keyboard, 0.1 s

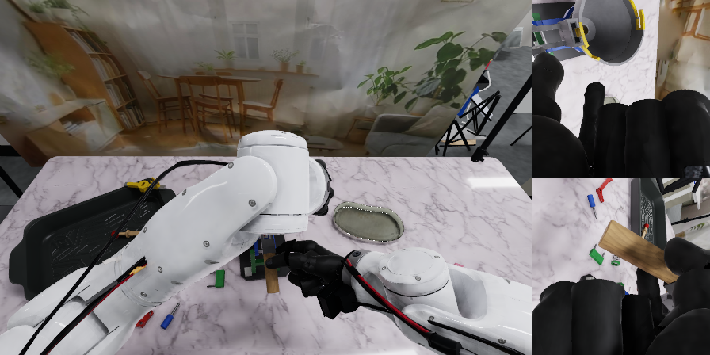R 10 480 242, -99 -10 12, 4 -90 -44, 19, tips -14 -133 185, 0 -163 192, -24 -135 99, -2 -129 88, 10 -129 84. L 37 430 316, -41 91 5, 62 23 75, 31, tips -17 135 199, -4 170 190, -23 135 90, -9 132 79, 7 126 76. Camera 705, 0 73 68, 100 -1 0

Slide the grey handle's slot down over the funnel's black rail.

R> a1 f1 x19 L> z4
